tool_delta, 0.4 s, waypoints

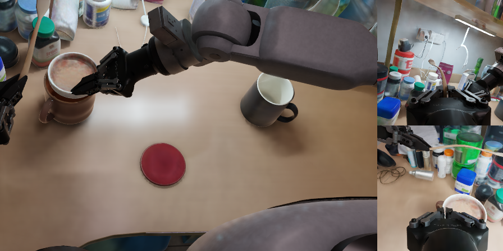R -36 702 414, -75 65 -11, -14 1 99, 4. L -114 605 366, 37 15 92, 90 -30 -31, 10. Camera 828, 22 86 46, 97 -25 0

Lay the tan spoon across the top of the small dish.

R499500508500500500496 L500500500500500500490
